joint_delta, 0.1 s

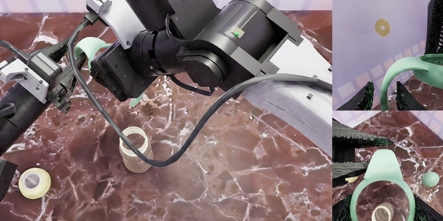R joints 50 107 117 -55 -8 2, 300 89 302, 34 63 -70, 80 -58 -14, 63. L joints -15 65 28 45 24 15, 335 146 289, 76 -63 12, -58 -75 -31, 27. Camera 2 -2 761, 43 2 -90, 0 -100 -2

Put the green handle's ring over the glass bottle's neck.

R532505475480566568489 L533439463478536486501
